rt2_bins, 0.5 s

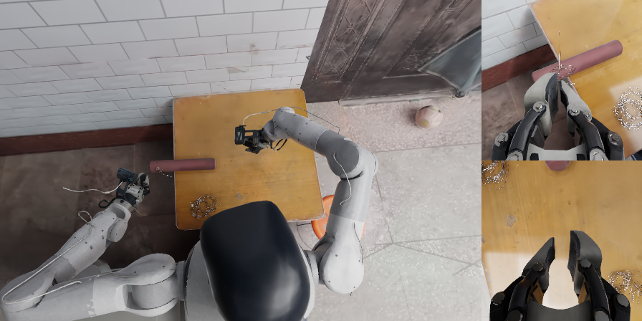R 476 -50 168, -4 56 -83, 98 -12 -13, 15. L 374 362 222, 80 -38 -46, -43 -90 0, 1. Camera 55 3 1327, 30 -2 -95, -9 -100 -1

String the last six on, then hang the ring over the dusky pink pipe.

0 128 128 128 128 128 128 222 124 183 113 128 129 149 255
